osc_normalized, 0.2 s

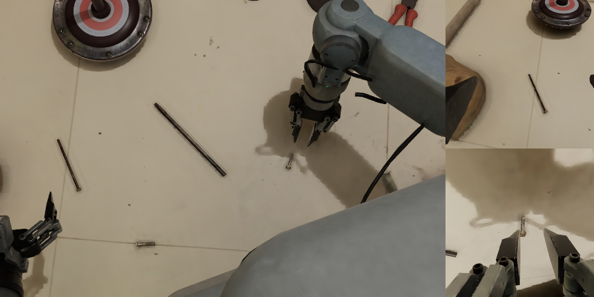R 253 -158 53, -36 24 -90, -57 -82 0, 25. L 304 333 222, 79 -21 -58, -25 -97 1, 101. Camera 108 58 1191, 16 -6 -99, -35 -94 0

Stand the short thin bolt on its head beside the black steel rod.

[-0.007, 0.034, -0.033, 0.041, 0.051, -0.041, 0.52, 0.000, 0.000, 0.000, 0.000, 0.000, 0.000, -1.00]
